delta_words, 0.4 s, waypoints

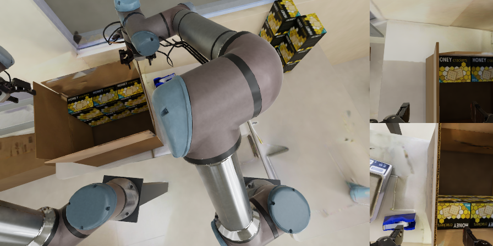R -230 706 502, -14 99 -4, -95 -14 -29, 88. L -721 703 347, 15 99 4, 94 -16 30, 87. Camera 1187, -3 95 30, 100 3 0

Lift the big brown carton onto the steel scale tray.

R left 14 down 60 near 3 close 39 L right 8 down 61 away 4 close 38
